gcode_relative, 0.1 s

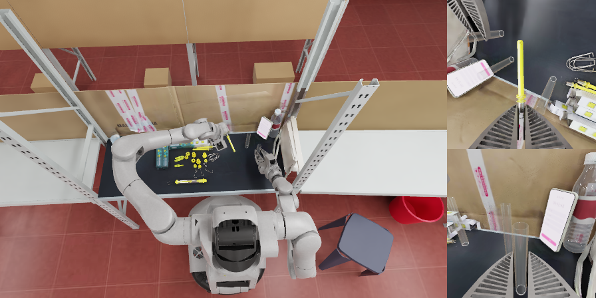R 518 -192 87, 87 24 -42, 26 -97 0, 20. L 584 -9 194, 44 -32 -84, -16 89 -43, 8. Camera -173 45 1453, 46 -2 -89, -5 -100 0

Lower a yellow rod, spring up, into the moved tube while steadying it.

T1 G91 G1 X0.0 Y0.0 Z0.0 A0.0 B0.0 C0.0 S15.1
T2 G91 G1 X-2.6 Y-8.3 Z4.4 A0.1 B-2.6 C-3.5 S2.6
